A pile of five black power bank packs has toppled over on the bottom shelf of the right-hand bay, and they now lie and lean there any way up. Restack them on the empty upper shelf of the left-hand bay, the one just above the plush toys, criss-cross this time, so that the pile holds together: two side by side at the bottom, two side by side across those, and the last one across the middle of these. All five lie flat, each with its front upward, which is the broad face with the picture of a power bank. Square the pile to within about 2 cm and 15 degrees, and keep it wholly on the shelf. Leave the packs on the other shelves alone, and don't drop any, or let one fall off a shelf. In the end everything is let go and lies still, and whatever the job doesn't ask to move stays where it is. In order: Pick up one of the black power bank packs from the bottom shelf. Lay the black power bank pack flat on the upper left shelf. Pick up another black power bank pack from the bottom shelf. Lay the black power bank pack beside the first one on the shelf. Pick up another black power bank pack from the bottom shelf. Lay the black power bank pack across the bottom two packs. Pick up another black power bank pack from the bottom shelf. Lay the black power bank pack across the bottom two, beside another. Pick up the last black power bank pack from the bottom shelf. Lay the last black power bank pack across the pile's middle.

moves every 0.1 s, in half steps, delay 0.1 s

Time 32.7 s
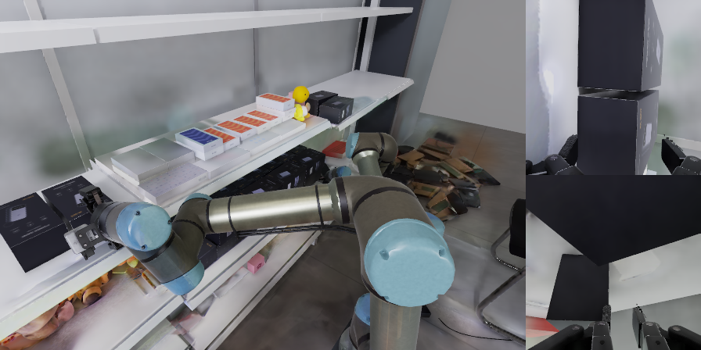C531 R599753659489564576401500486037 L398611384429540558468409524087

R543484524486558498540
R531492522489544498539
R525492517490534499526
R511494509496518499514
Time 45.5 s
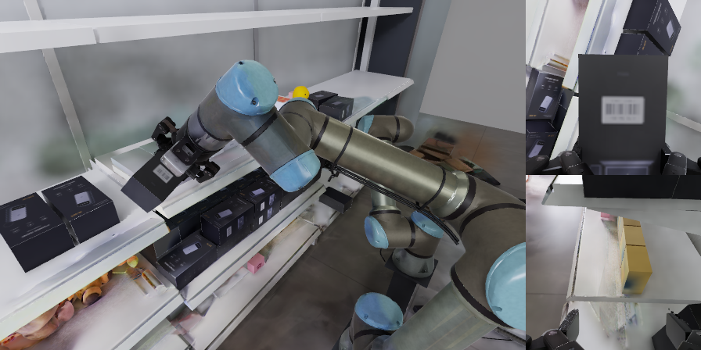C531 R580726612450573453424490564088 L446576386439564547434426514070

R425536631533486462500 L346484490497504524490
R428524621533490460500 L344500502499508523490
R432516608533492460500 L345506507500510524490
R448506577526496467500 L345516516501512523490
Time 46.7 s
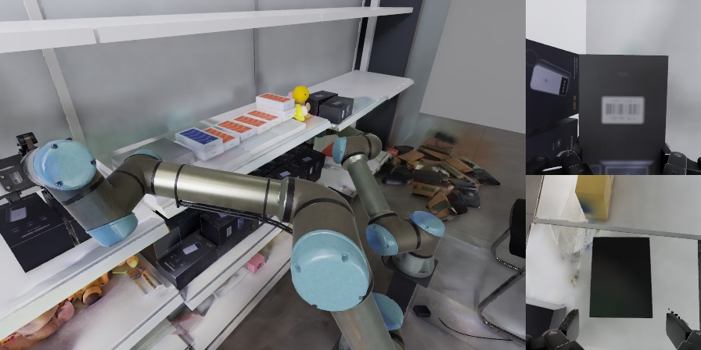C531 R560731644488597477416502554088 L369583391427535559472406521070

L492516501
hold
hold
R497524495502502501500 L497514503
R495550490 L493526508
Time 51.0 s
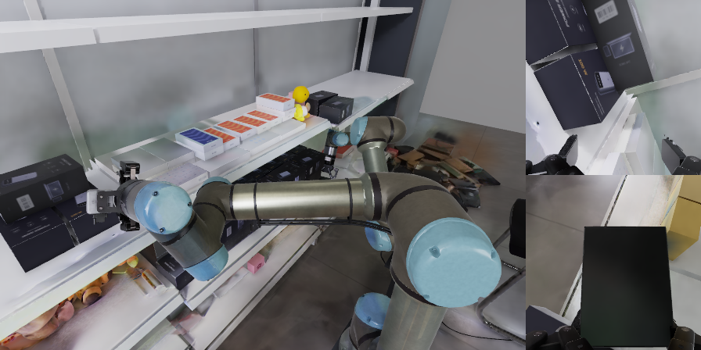C531 R591735609479589460405491530072 L422599391440538571508415552087

R558456364484490518490 L637536556477542538500
R542450358484494518490 L636538558478546537500
R519440357483502517490 L630542564478548540500
R508436358483506517490 L626544566480550541500
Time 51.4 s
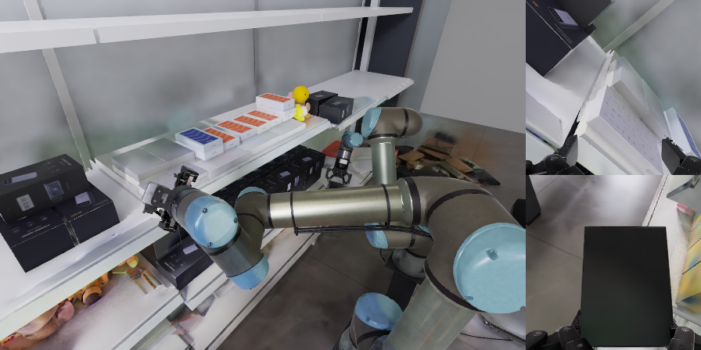C531 R600727583471581450405483527072 L447606402453536581543430557087

R490430360484512515490 L617546570481550542500
R480430362484514515490 L614546571483552541500
R466426366485516514490 L610548572481550539500
R460424369484514512490 L611546571483550541500
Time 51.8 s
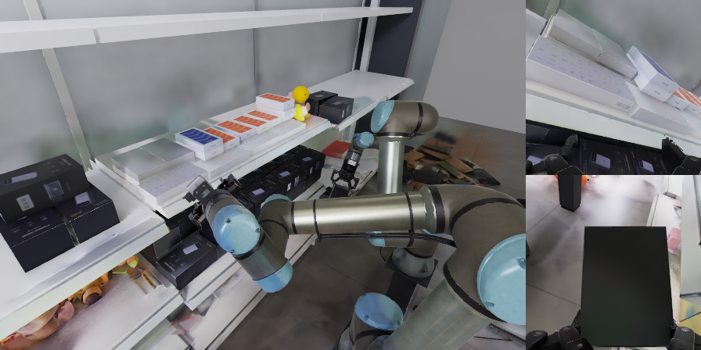C531 R596715557459572444410477537072 L469615415472536589576452544087

R449420376487512512490 L608546571481550542500
R444418379488512514490 L608546571483550544500
R434414384490510515490 L608544571483550544500
R430412388490508515490 L608544571483548544500
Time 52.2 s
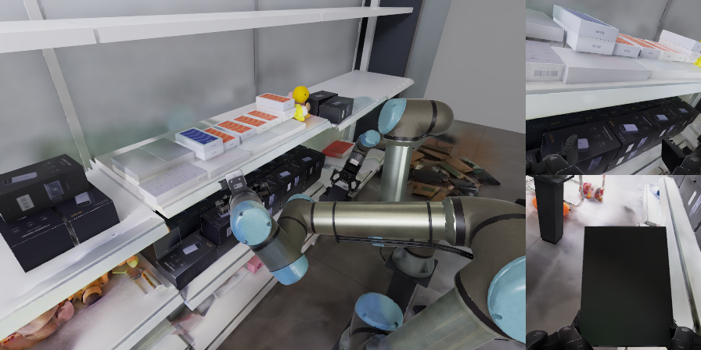C531 R588702537450564442415474545072 L486622427488540591594477523087

R424412396491504513490 L607544570483548544500
R421410399492504515490 L607544570483548544500
R416410402492502515490 L604544570484548545500
R413408405494502516490 L605542571483548546500
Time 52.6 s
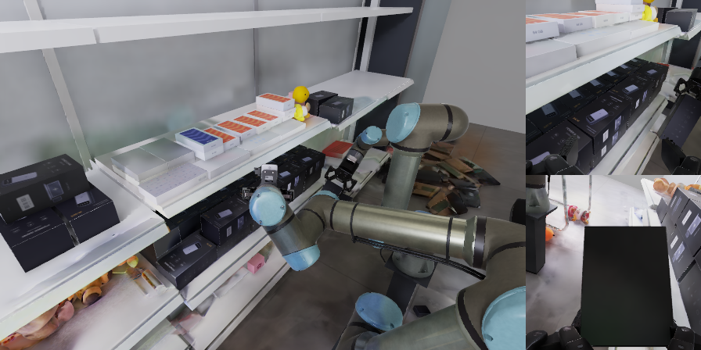C531 R572683515441555440420468550072 L508631441505550586599509489087

R409410410495500514490 L605544571483548546500
R409410412498500514490 L607544570483548546500
R419420426498498511490 L598544567484542542500
R429430438498498511490 L589542565485538538500
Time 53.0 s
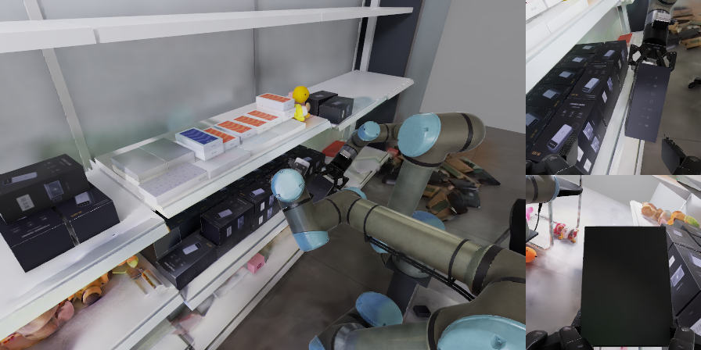C531 R555667499437548439423463551072 L528638454513561578584534459087

R449450458499500507490 L556542557491522522500
R462464467500500506490 L529542549496510510500
R482482487 L505528528
R492492493 L504512511
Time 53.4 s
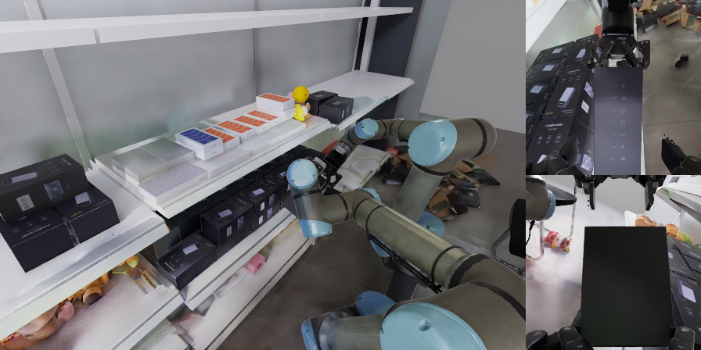C531 R548660493435545438424460551072 L535644463514566574576541449087

hold
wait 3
L502524525500500497500
L505546549
L509560566
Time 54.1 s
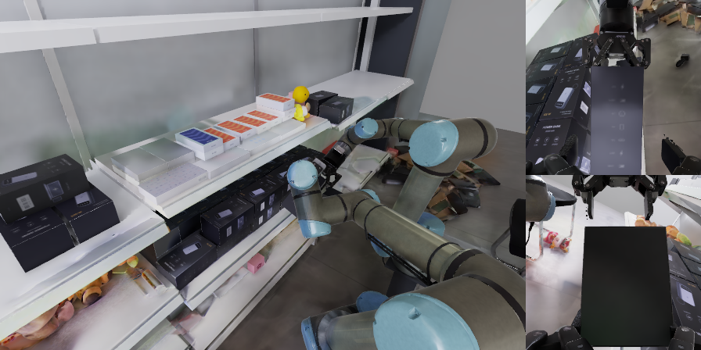C531 R548660493435545438424460551072 L535647466515566574576540449087

L511556563
L509546550
L508536539
L504516520501500498460
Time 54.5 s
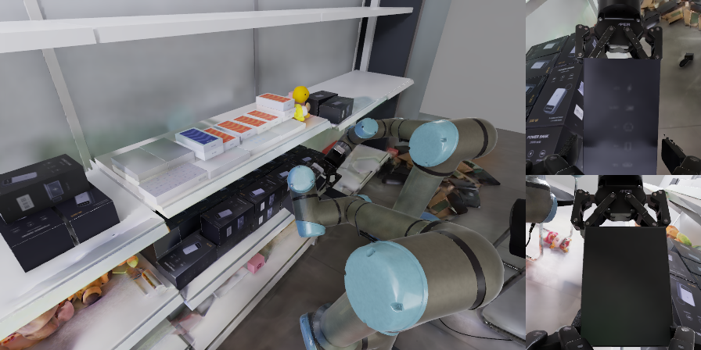C531 R548660493435545438424460551072 L537657476515566574577540449087

L502506507501500498460
L500498497500500500460
L500498500500500500460
R500500500500500500460 L500498500502500501460
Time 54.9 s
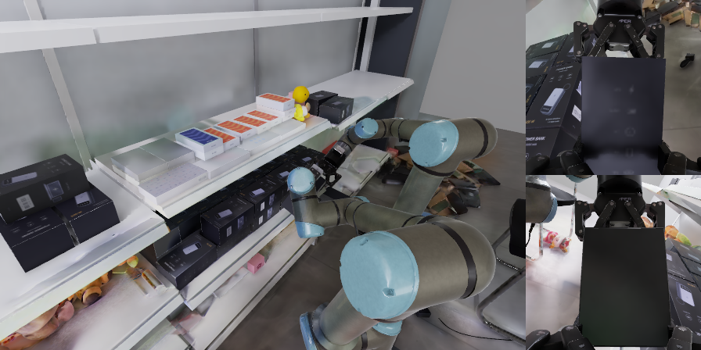C531 R548660493435545438424460551069 L537659478515565574577539449069

R500500500500500500460 L502498501502502501460
R500500500500500500460 L500498500502502501460
hold
hold
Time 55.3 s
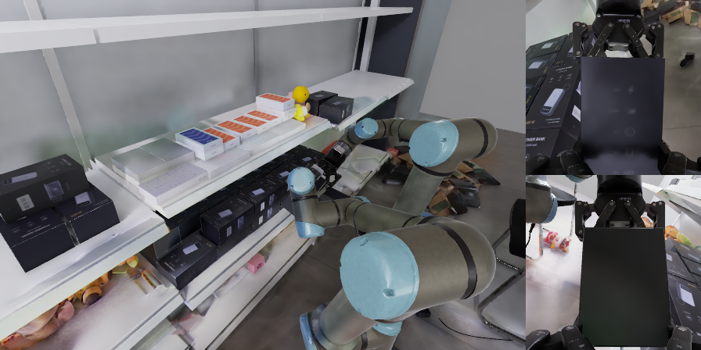C531 R548660493435545438424460551069 L537659478515565574576540449069

hold
hold
R502500501500500500519
R500500500500500500519
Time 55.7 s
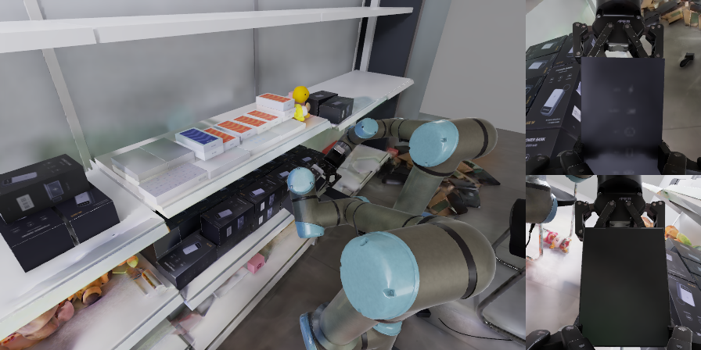C531 R548660493435545438424460551069 L537658478515565574576540449069

R500500500500500500519
R500500500500500500515
hold
hold
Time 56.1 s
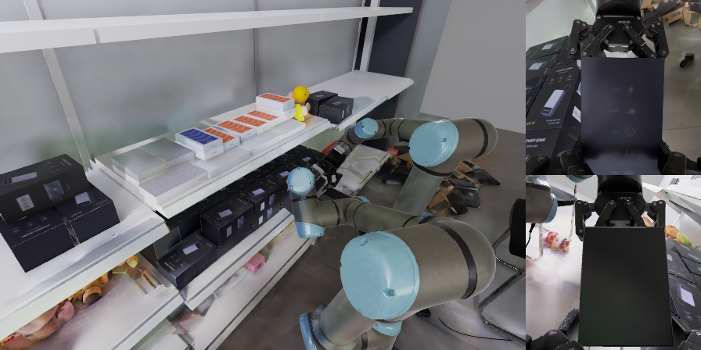C531 R548660493435545438424460551088 L537658478516565574576540449069

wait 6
R521486521 L494478476500498500490
R542470543 L487456451
R569484576502500504500 L465424419500488497490
R578510593503502505500 L447414403501478496490
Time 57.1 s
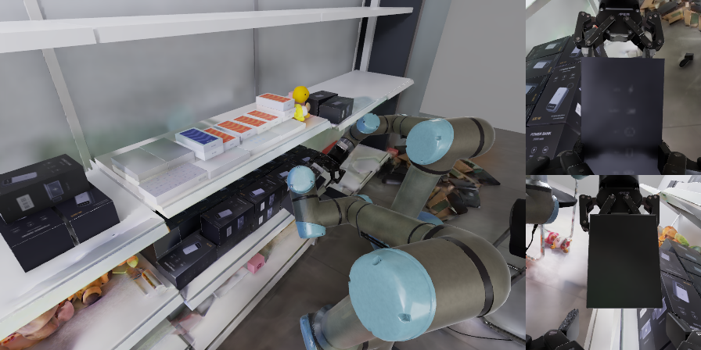C531 R554656500435544438424459551088 L535652470514566574577539450069

R581552605506502511500 L435406392500470494490
R575572606508502512500 L435408392501472496490
R569592603508502515500 L433406391500472494490
R568592602507504514500 L433408391501470496490
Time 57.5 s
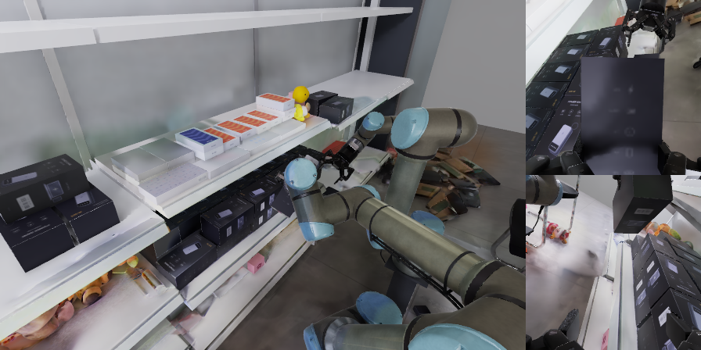C531 R567666517431542441428452550088 L524637453504565576586537464069

R566594601508502515500 L429408393501470498490
R569594600510502516500 L426412393502470501490
R570594602511498518500 L421414393500472506490
R572592600511498518500 L419416395502472510490
